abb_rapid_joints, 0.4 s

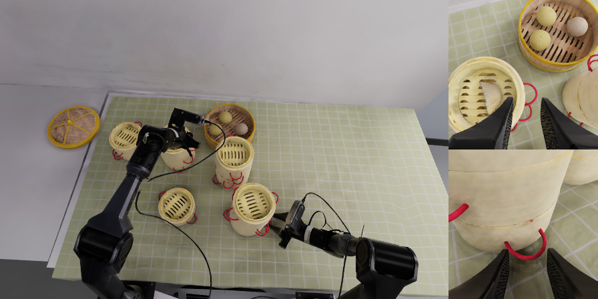R joints -10 109 -23 -77 -57 9, 268 -154 21, 37 78 -51, 90 -43 0, 36. L joints -16 107 -104 -2 57 4, 483 168 217, 52 -17 -84, -32 -95 -1, 27. Camera 76 19 926, 46 2 -89, 7 -100 1
T_ROB_R: MoveAbsJ [-9.8,109.3,-22.8,-77.3,-57.1,8.7], vmax, fine, tool0;
T_ROB_R: g_MoveTo 36.1;
T_ROB_L: MoveAbsJ [-15.9,107.3,-104.2,-2.1,57.0,4.4], vmax, fine, tool0;
T_ROB_L: g_MoveTo 27.4;

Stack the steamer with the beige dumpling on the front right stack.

T_ROB_R: g_MoveTo 0.0;
T_ROB_L: MoveAbsJ [-15.5,110.4,-102.6,-0.9,53.4,1.6], vmax, fine, tool0;
T_ROB_L: g_MoveTo 27.6;
